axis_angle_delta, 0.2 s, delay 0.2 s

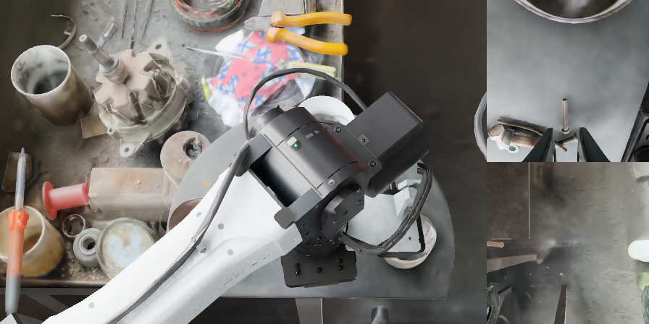R 277 -276 306, 47 0 -89, -2 -100 -1, 98. L 210 4 224, 8 1 -100, -99 -12 -8, 17. Camera 3 -8 905, 41 12 -91, 3 -99 -11

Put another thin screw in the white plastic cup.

right position: 0.0 0.0 0.0; rotation: 0.40 -0.70 -0.60 0.1
left position: -0.1 -0.5 0.4; rotation: -0.57 -0.59 0.56 1.1; gripper: 1.8
